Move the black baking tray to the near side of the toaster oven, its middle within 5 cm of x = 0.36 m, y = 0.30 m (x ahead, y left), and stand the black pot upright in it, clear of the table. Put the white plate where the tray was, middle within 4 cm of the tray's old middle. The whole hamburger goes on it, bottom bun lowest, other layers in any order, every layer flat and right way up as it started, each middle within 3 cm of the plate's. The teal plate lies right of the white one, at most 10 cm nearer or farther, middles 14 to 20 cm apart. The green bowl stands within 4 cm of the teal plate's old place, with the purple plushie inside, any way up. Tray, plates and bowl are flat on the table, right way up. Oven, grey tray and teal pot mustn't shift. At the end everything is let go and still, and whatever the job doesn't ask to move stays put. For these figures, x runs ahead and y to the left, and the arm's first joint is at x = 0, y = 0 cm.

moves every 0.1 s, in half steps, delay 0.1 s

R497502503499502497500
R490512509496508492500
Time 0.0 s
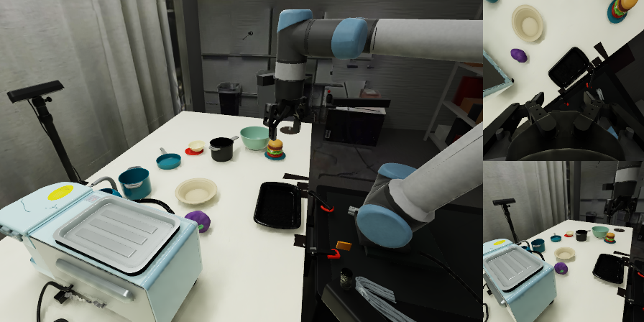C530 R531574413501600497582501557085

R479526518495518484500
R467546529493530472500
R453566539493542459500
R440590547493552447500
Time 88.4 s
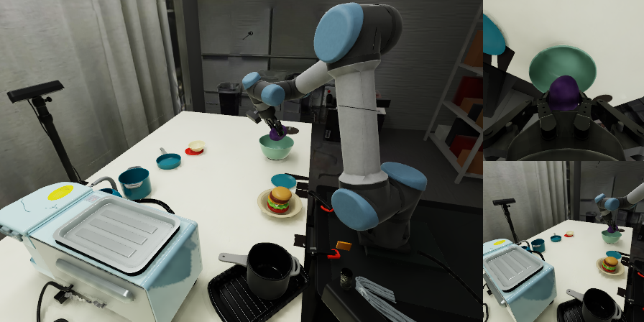C530 R543620521545587522457500590056

R501544496
R501536496
R501540496
R501544496
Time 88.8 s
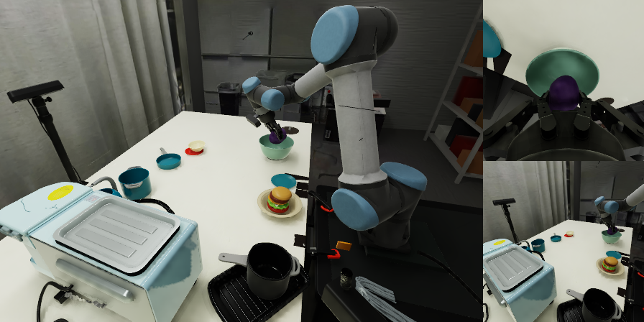C530 R543624521545587522457500590056

R501538496
R502540494
R502544494
R502536494
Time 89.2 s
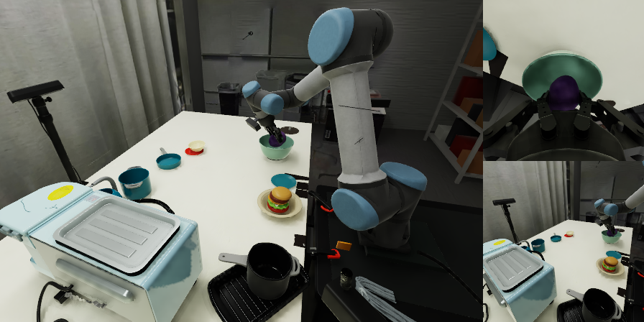C530 R543628521545587522457500590056

R501540496
R501542496
R501538496
R501540496
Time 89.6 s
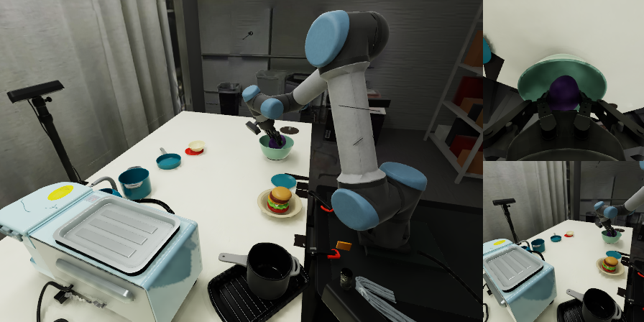C530 R543632521545587522457500590056

R501544496
R502538494
R502532494
R502524494
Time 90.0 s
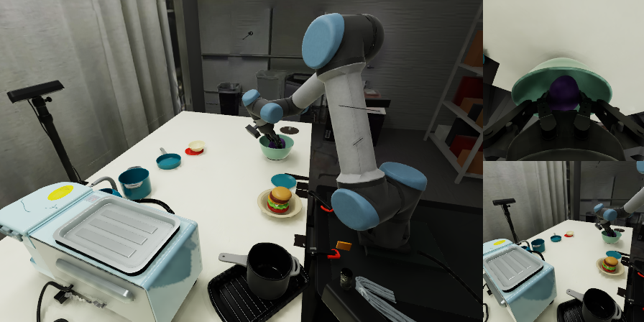C530 R543637521545587522457500590056

R502516494500498500529
R502512494500498500529
R501508496500500500529
R501506496498500499530
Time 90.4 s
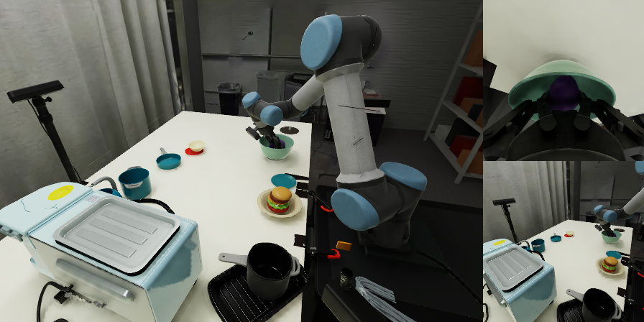C530 R543638521545587522457499590057

R492488491498500499526
R482468485498500499511
R475436485
R471408486
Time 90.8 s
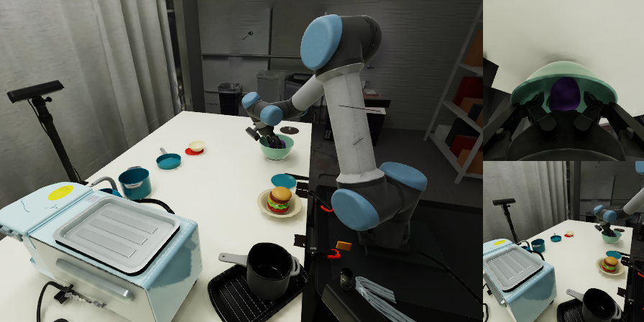C530 R543638520545587521457501590085

R476374490
R483348494
R488374498
R492406499
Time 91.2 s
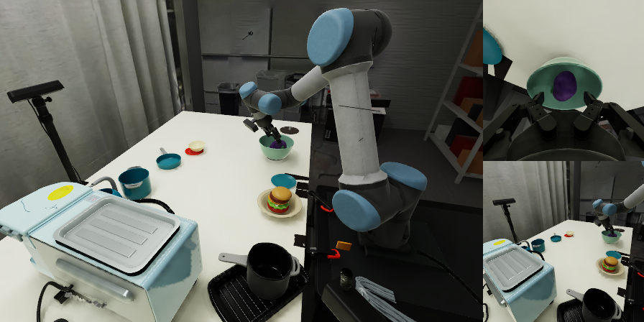C530 R540623518546587521457501590085

R494442500
R494466500
R496480501
R496486501
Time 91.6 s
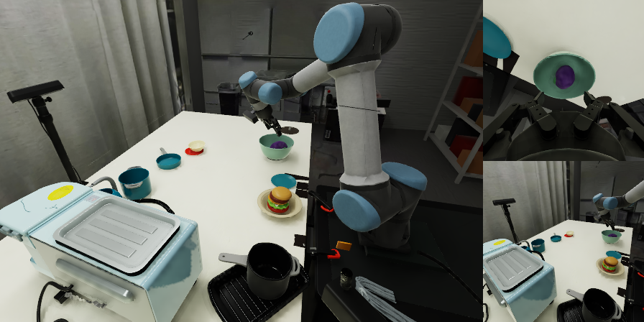C530 R540617518545587521457501590085

R497494501
hold
hold
R500504500
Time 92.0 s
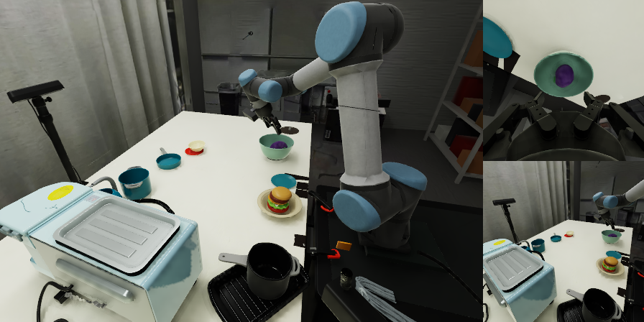C530 R539615518545587521457500590085

R500504500
R500504500
R501504498
R501504498
R501504498
R501504498
R501504498
R503504499
R503504499
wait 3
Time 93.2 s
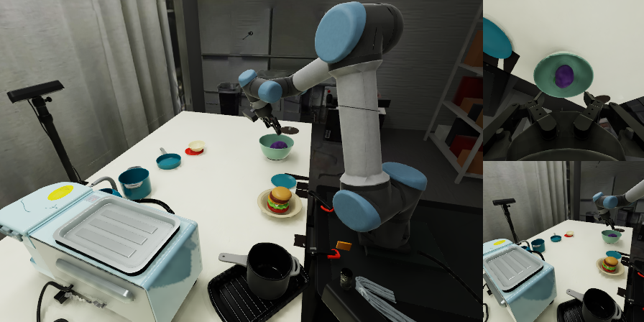C530 R539616518545587521457500590085

hold
hold
hold
hold
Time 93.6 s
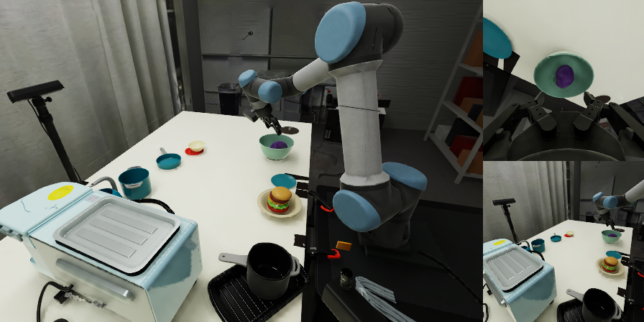C530 R539616518545587521457500590085

hold
hold
hold
hold
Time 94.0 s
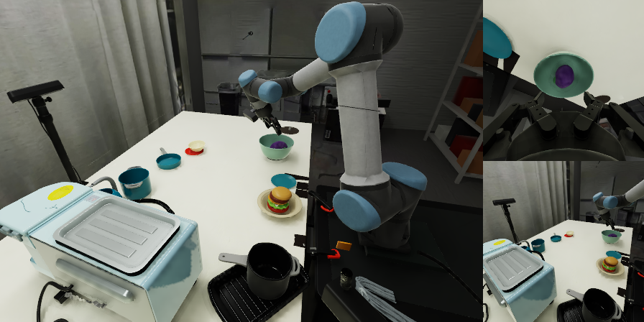C530 R540616518545587521457500590085

hold
hold
hold
hold
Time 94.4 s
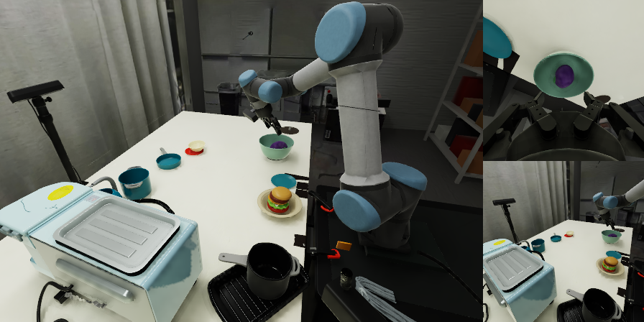C530 R540616518545587521457500590085

done
